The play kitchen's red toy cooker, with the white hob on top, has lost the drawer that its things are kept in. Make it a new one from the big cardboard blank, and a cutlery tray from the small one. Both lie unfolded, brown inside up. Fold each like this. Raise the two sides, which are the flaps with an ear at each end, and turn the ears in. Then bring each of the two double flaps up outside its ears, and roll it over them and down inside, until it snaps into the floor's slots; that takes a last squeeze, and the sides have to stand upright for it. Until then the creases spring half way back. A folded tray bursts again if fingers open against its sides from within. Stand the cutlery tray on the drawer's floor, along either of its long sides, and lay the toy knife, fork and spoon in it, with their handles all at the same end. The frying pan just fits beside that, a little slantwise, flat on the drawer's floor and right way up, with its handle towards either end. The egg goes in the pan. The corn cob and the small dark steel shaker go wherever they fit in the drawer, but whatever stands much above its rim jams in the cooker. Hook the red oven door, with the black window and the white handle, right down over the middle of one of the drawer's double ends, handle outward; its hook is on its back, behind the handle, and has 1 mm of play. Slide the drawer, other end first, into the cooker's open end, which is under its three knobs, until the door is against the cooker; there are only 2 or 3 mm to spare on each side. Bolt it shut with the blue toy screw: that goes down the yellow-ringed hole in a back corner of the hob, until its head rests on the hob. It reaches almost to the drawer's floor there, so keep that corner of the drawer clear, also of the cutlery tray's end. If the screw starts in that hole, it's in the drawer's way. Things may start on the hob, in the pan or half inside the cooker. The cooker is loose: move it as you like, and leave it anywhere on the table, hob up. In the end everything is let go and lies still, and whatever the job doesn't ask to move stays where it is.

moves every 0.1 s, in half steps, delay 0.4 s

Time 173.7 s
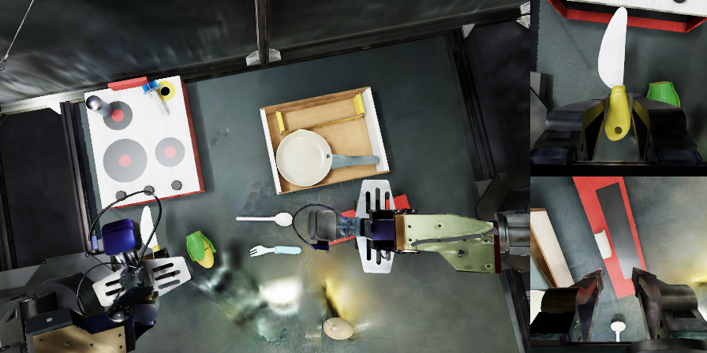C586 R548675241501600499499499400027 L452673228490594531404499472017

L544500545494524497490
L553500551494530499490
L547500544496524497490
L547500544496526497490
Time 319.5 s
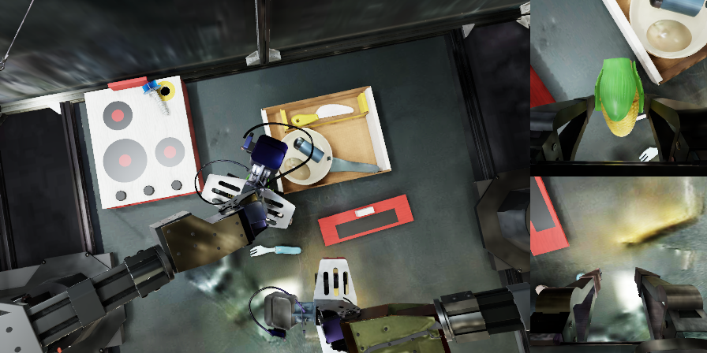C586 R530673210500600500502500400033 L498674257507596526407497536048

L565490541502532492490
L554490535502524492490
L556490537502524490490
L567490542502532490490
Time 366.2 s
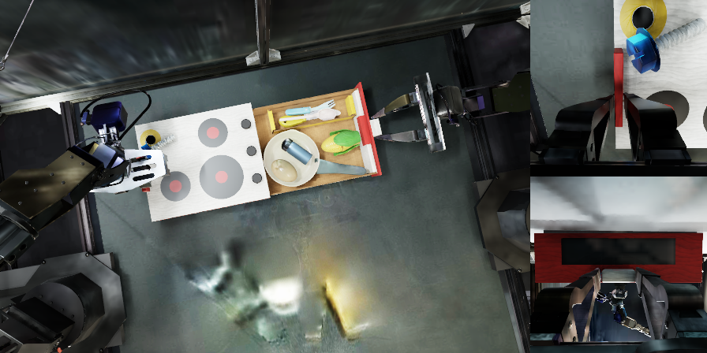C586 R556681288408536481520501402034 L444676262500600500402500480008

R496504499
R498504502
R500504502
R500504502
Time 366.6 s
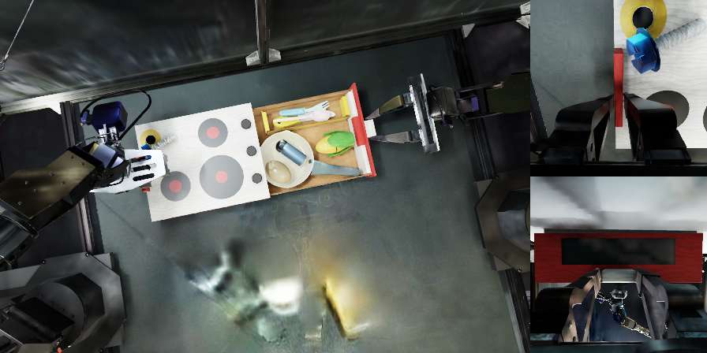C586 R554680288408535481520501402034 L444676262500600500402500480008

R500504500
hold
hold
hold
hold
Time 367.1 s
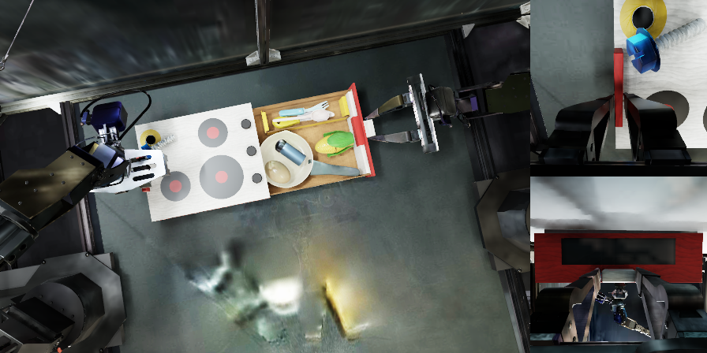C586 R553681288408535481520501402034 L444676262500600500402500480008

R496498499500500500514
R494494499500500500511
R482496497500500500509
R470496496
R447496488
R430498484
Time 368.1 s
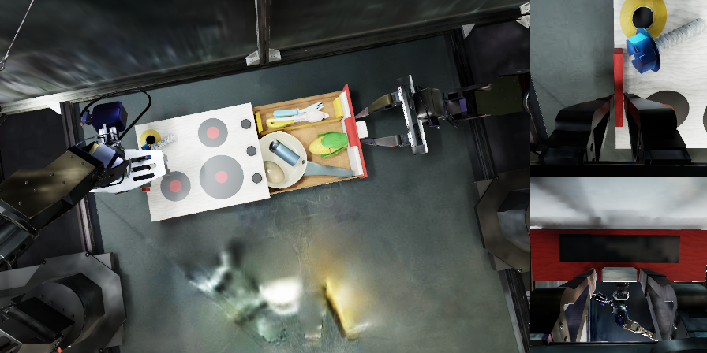C586 R547681287408536482520500402043 L444676262500600500402500480008

R433498487
R427498488
R435496488
R432496485
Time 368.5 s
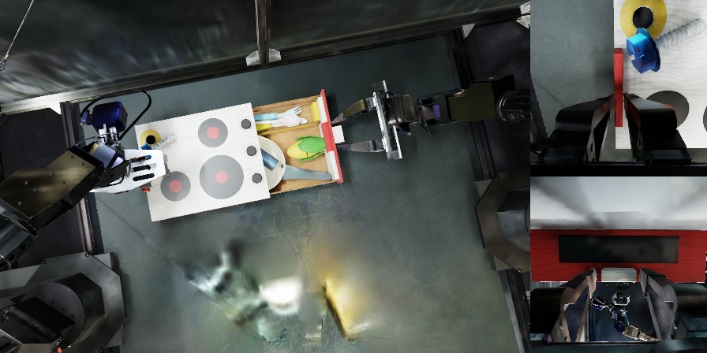C586 R535681284409536481520500402043 L444676262500600500402500480008

R427496488
R435496489
R441494489
R445494491
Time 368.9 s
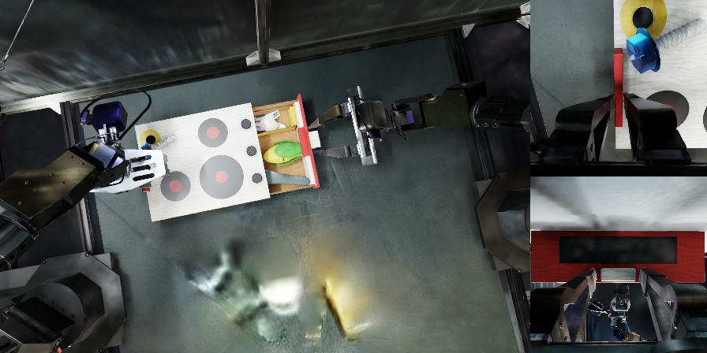C586 R523681281409536481520500402043 L444676262500600500402500480008

R451494492
R457492492
R466492496
R472490499
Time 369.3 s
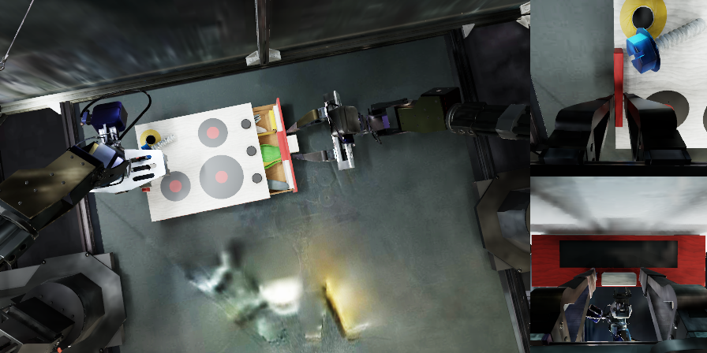C586 R512682279409536481520500402043 L444676262500600500402500480008

R476492497
R478492498
R480490498
R480490498
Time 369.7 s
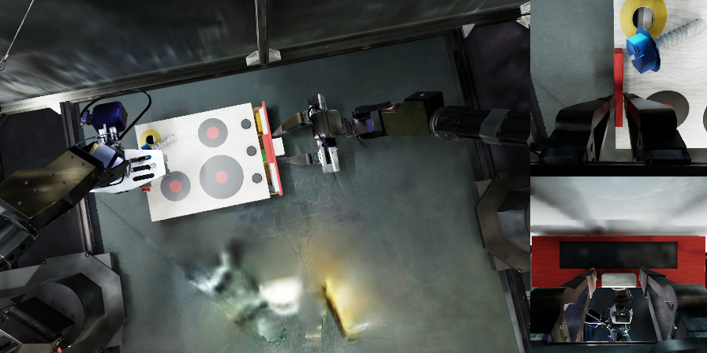C586 R506682278409536481520500402043 L444676262500600500402500480008

R480490496
R484492497
R488490500
R492490500
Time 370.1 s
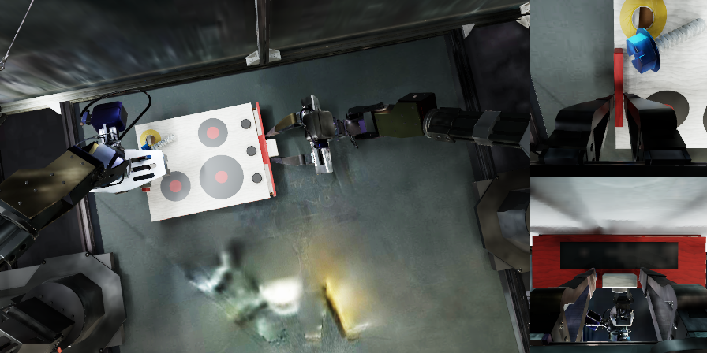C586 R503682278409537482520500402043 L444676262500600500402500480008

R494488501
R494488501
R494488501
R496490499
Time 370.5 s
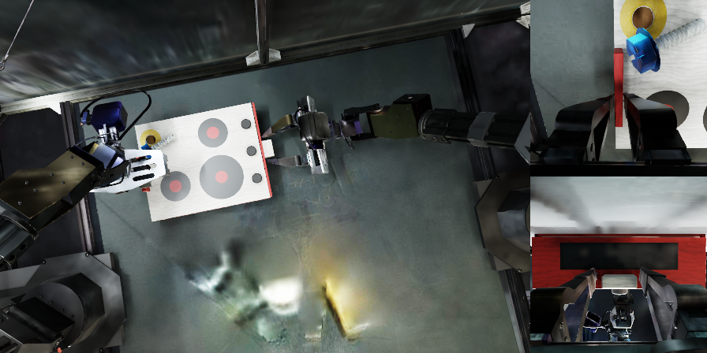C586 R501682277409537482520500402043 L444676262500600500402500480008

R496490499
R496490501
R496492501
R498492500
R498494500
R498494500
R498494500
R498494500
R498494500
R498494500
R498494500
R498494500
R498494500
R498494500
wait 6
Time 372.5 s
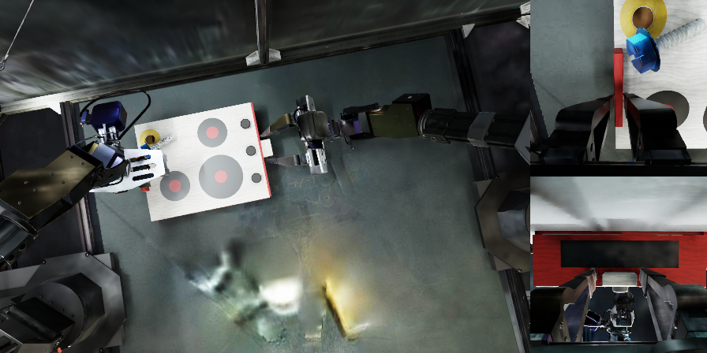C586 R500681278409536482520500402043 L443676262500600500402500480008

R500500498500500500507 L502500500500500500514
R500500498500500500507 L500500498500500500507
R500500498500500500505
R502508500
R504508503
R504508503
R504508503
R531496508 L500494500500502502511
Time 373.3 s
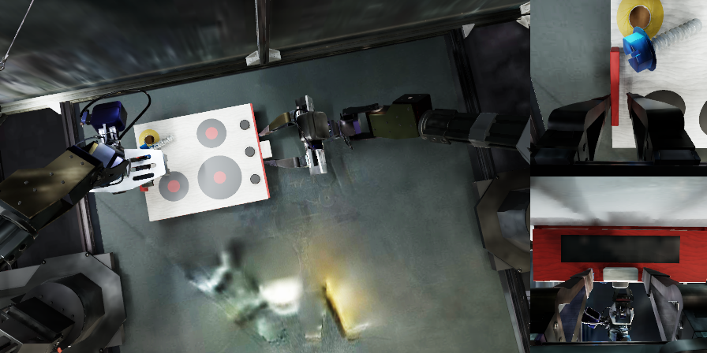C586 R500680277408535482520500402049 L444676262500600500402500480015

R559486513 L500486500500502502511
R558486517 L500484500500500500507
R564474527 L500462502
R571464524 L500440502
R561442520 L502430502503496493528
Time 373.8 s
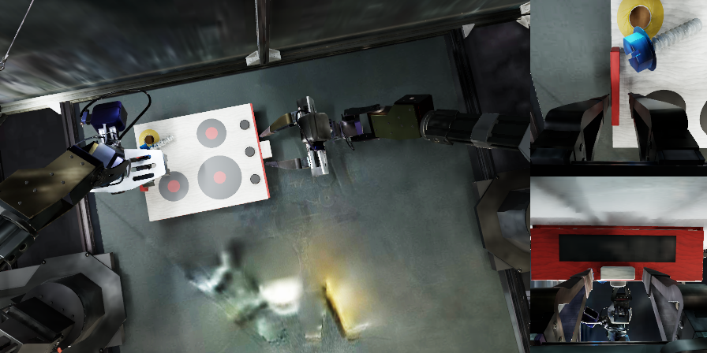C586 R502679276408535481521501402050 L443675262500600500402500480022

R548430517 L502432502507494487528
R528456512 L502450509508490481516
R519488508 L498466512508488479500
R515512509497502493500 L498478512508488479500
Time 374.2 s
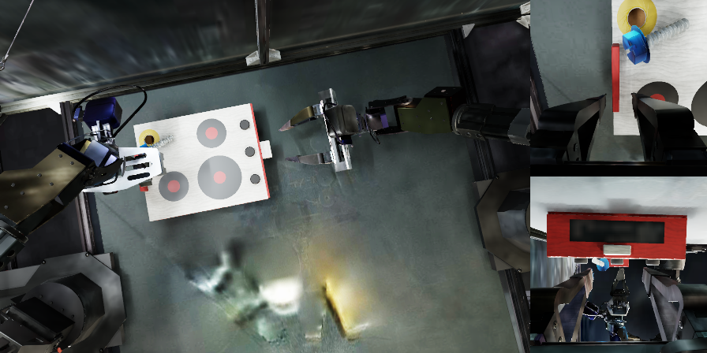C586 R511672279408535481521502402050 L444668261500600501402500480031

R512516511497504493500 L497490507501454486500
R510514512497504495500 L496502499490420490500
R510512512 L495508495483402491500
R508510510 L494508497483400493500
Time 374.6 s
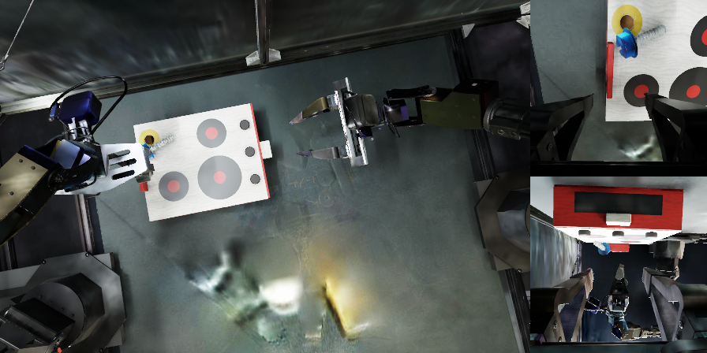C586 R514663279408534481521502402050 L445659263511599506404512475053

R505510505 L493510497481398492500
R502506500 L495510495481398492500
R502506498 L493510495481398492500
R500506500 L495510493481400492500
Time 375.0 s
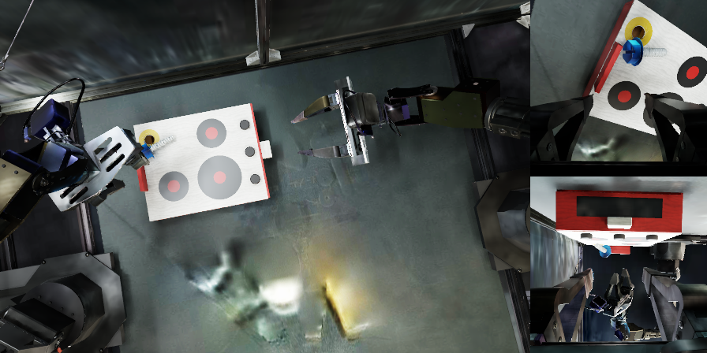C586 R515664280408535481520501402050 L445657264515598509429517432053

L495510493481400494500
L495512493481400494500
L496510497490436490500
L497506504496470487500
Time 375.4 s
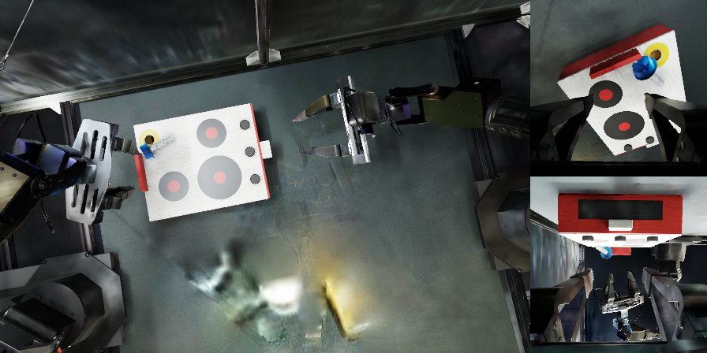C586 R516664280408536482520501402050 L444657264516598509489511401053

L495504507501486484500
L493508507501490486500
L492510500499496494500
L495512495
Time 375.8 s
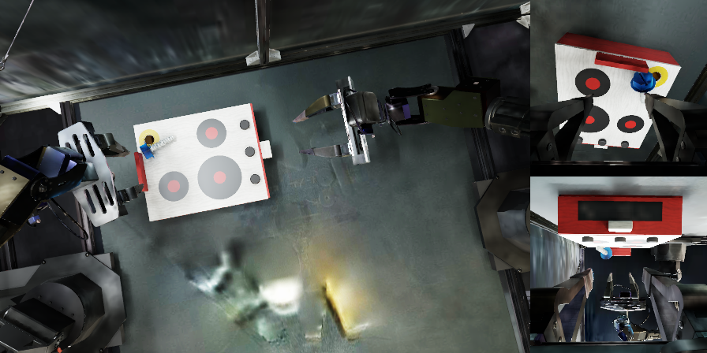C586 R516664280408536481520500402050 L445657265518598510540503408053

L495512493
L495514493
L495514493
L495510495
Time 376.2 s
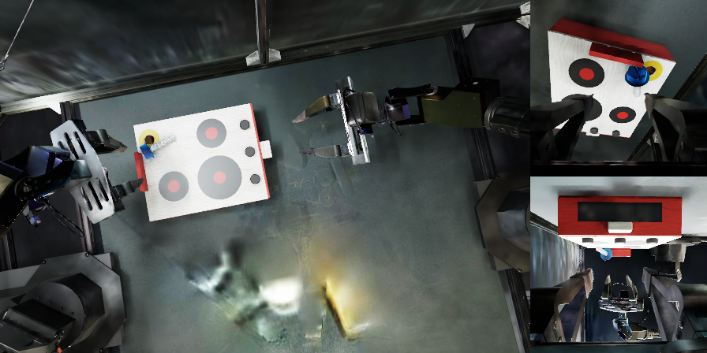C586 R516665280409536481520500402050 L444656267524596514545502411053

L496508497
L498506500
hold
hold
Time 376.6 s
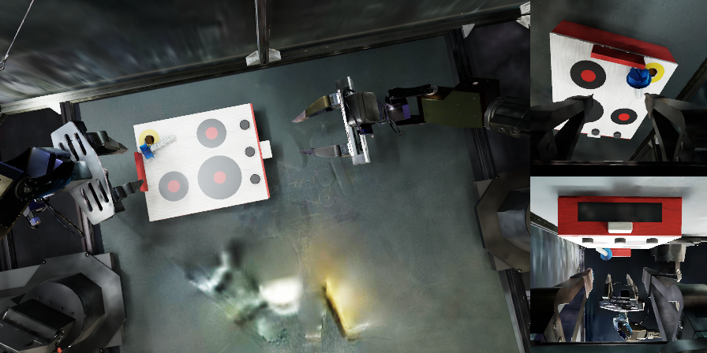C586 R516665280409536481520500402050 L444657266524596513544501410053

hold
hold
L497512526500494500500
L496524550500490500500
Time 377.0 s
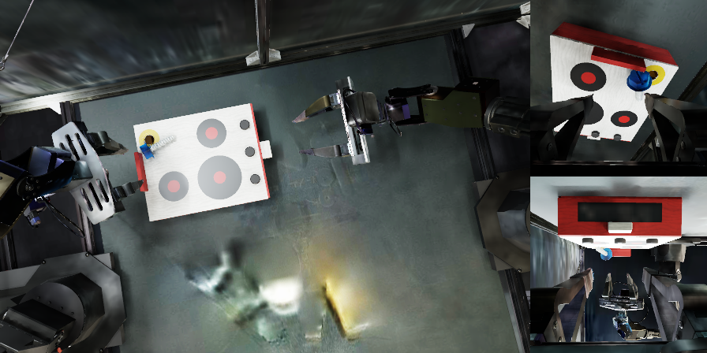C586 R516665280409536481520500402050 L444657266524596512545501410053

L499538557502488498500
L502544551504488499500
L504528533504492499500
L502526519
L500530508
L499530504
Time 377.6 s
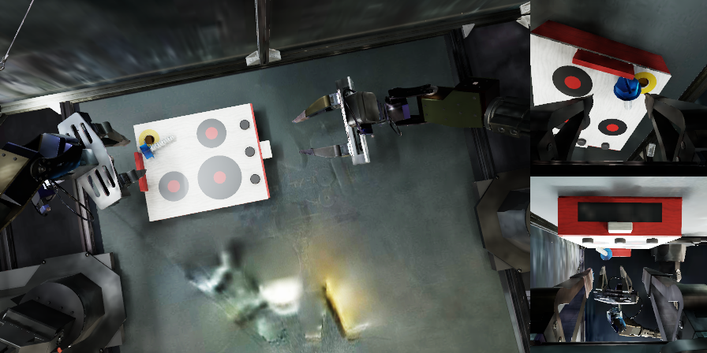C586 R516665280409536481520500402050 L443664272522597512549499413053

L500526502
L500518502
L502512502
L502506502500500498492
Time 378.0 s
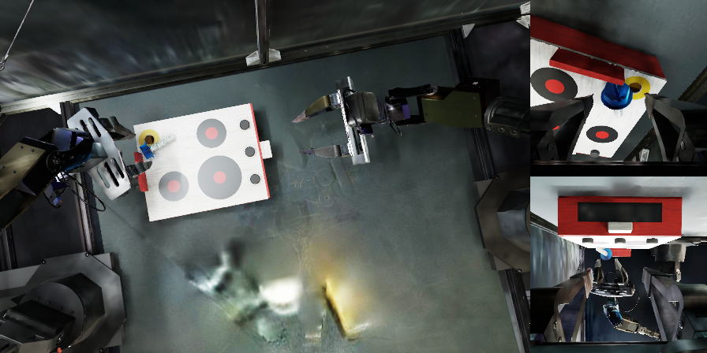C586 R516665280409536481520500402050 L443670275522596514551500414053

L500502500500500498492
L500498500500500498495
hold
hold
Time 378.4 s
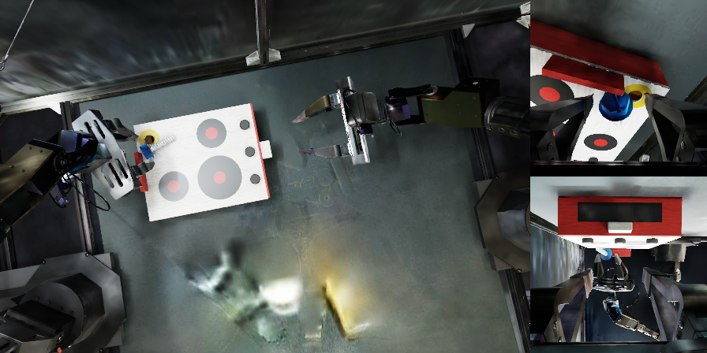C586 R516665280409536481520500402050 L443673275523596514551500414052

hold
L500498500502500500460
L502498502502500500460
L500498500502500500468
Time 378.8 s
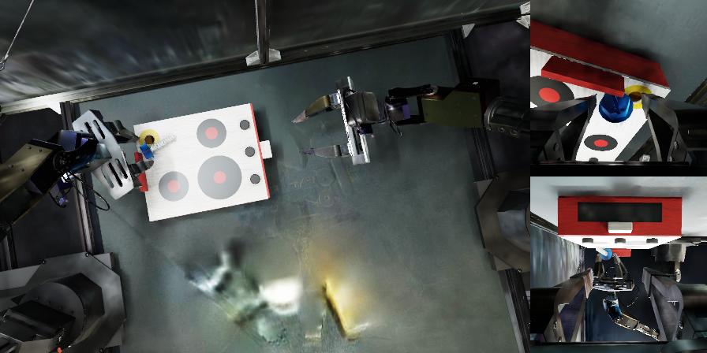C586 R516665280409536481520500402050 L443673275523596513551500414046

L502498500500500500471
L502498500500500500471
L502498500500500500471
hold
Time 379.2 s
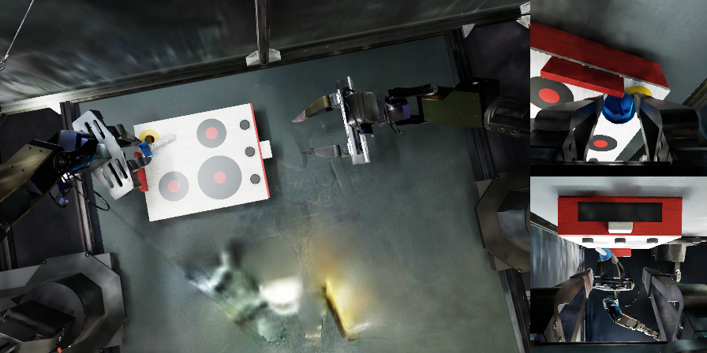C586 R516665280409536481520500402050 L443674275523596514551500414030

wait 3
L502490502
L502482502
L501470504
L503462505
L503472505
L503484507
L503492507
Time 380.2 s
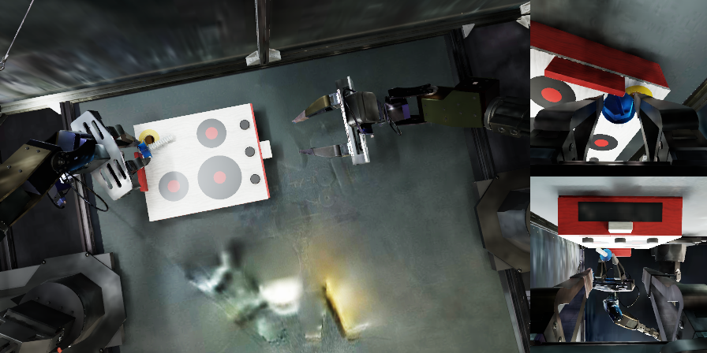C586 R516665280408536481520500402050 L443672275523597513552499414030

L503494507
L503496505
L503496505
L503496505
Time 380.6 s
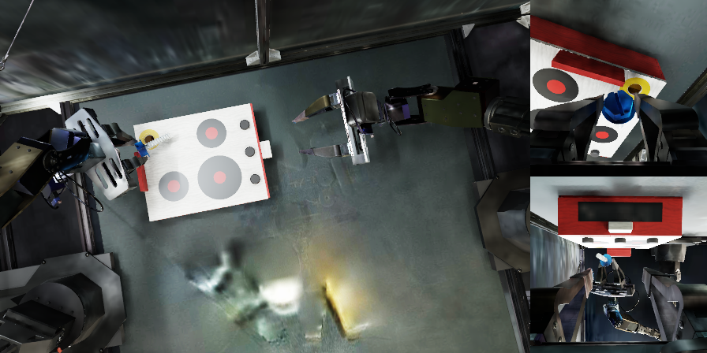C586 R516665280408536481520500402050 L443669275523596513552499414030

hold
hold
hold
hold
hold
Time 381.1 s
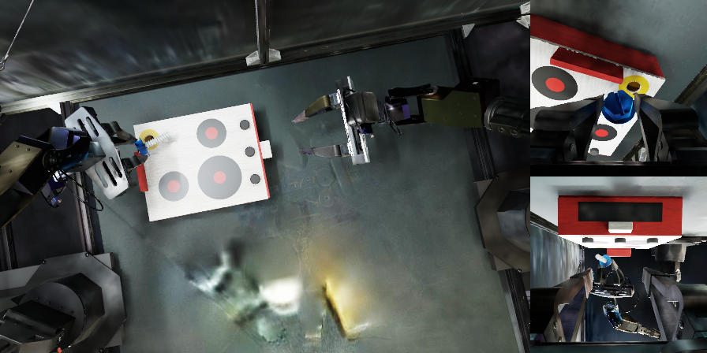C586 R516665280408536481520500402050 L443668275523596514552500414030

hold
L500470500501500506490
L498438500500502510490
L498444500499510524490
L496464501499514535490
L498482502498516542490
L495488503498516544490
L495492505496516544490
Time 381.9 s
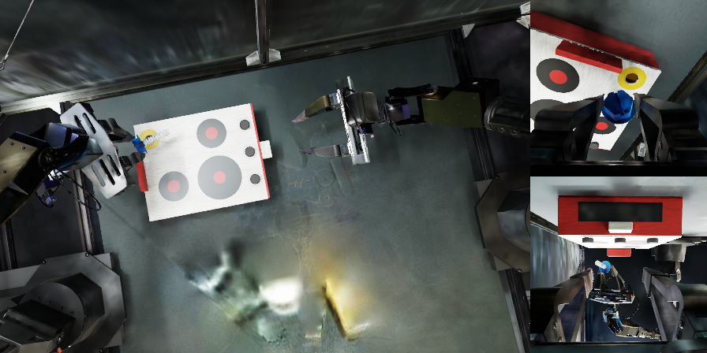C586 R516665280408536481520500402050 L443662275519597514551502414030

L494492509496516544490
L494492509493516546490
L494492509491516545490
L494494511489514545490
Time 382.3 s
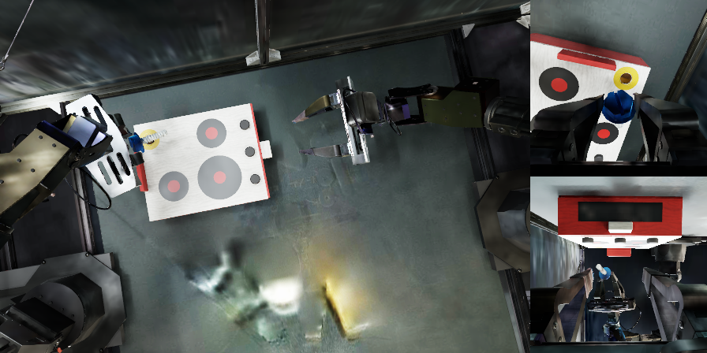C586 R516665280408536481520500402050 L443658276496599512542512410030

L496496511489514545490
L495496513489514545490
L496496511488514542490
L496496511486514542490
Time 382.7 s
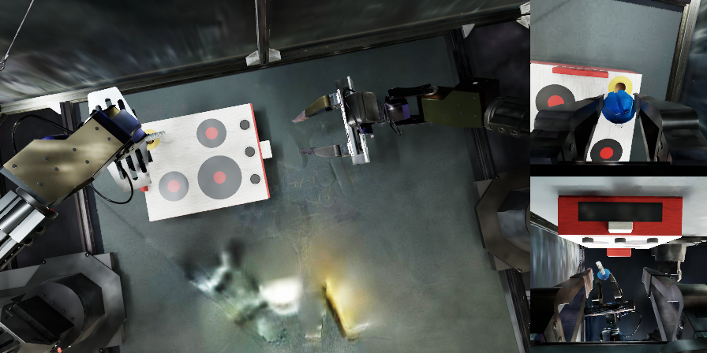C586 R516665280408536481520500402050 L443657277472595509529518406030

L496498511485512544490
L496500509483512544490
L495500507483512544490
L495500507481510543490
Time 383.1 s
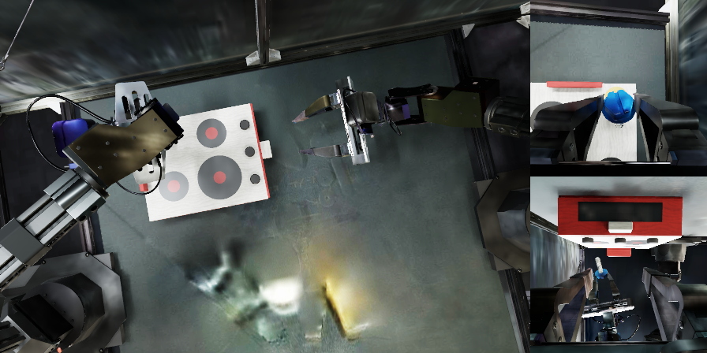C586 R516665280408536481520500402050 L443657279449586506517517403030

L493500505481510543490
L493502503485506534490
L496506501489504524490
L496506501492504519490
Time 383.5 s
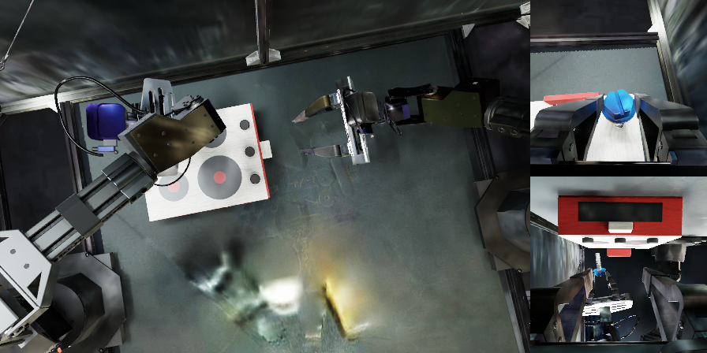C586 R516665280408536481520500402050 L443658281429570502507510401030

L496506501493504517490
L496504499493502513490
L496498499497502507490
L496496499
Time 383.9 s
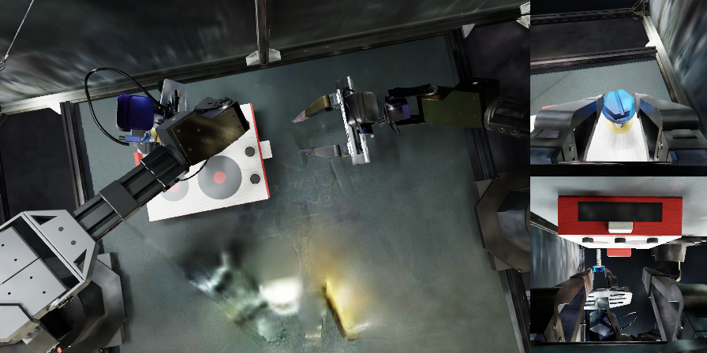C586 R516665280408536481520500402050 L443661281417556499503502400030

L496492499
L496492499
L496492499
L498494498
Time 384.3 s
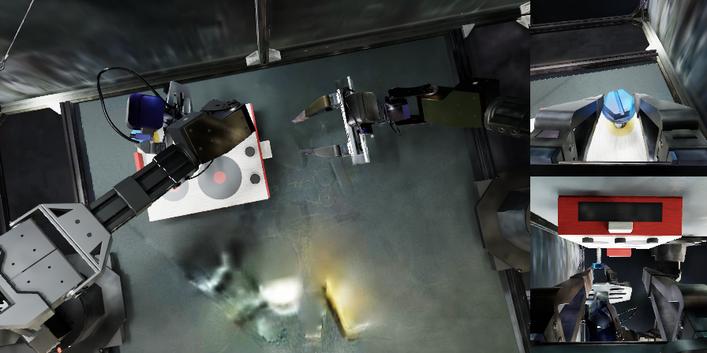C586 R516665280408536481520500402050 L443662281414551498502500400030

L498496500
L498496500
hold
hold
